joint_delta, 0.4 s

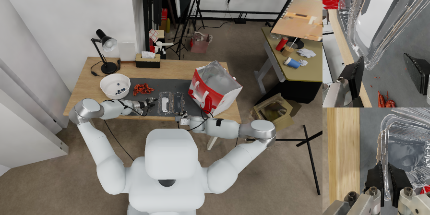R joints 35 36 -95 115 30 -37 4, 555 -129 26, 71 23 -66, 68 1 73, 10. L joints -46 -58 119 -86 -14 -12 -17, 645 58 50, 56 -66 -50, -33 38 -86, 50. Camera -148 37 1151, 56 -2 -83, 0 -100 2

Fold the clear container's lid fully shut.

R515483474497519557522490 L516473486522484506506501
